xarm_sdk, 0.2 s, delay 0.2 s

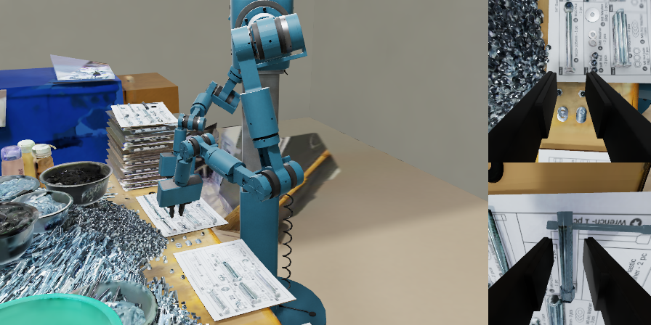R 337 -196 33, 14 1 -99, -90 -42 -13, 25. L 292 166 101, 18 -40 -90, -90 -43 1, 25. Base. Camera 101 1785 873, -2 -94 -34, -100 3 0
right.set_servo_cartesian([337.1, -196.0, 32.6, -172.3, -2.6, -65.5])
right.set_gripper_position(299)
left.set_servo_cartesian([292.3, 165.7, 100.7, 179.6, -26.0, -64.4])
left.set_gripper_position(294)
base.move(0.0, 0.0, 0.0)

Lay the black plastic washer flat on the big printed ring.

right.set_servo_cartesian([398.4, -220.9, 55.0, -179.0, -6.1, -73.8])
right.set_gripper_position(517)
left.set_servo_cartesian([292.3, 165.8, 100.5, 179.7, -25.9, -64.5])
left.set_gripper_position(283)
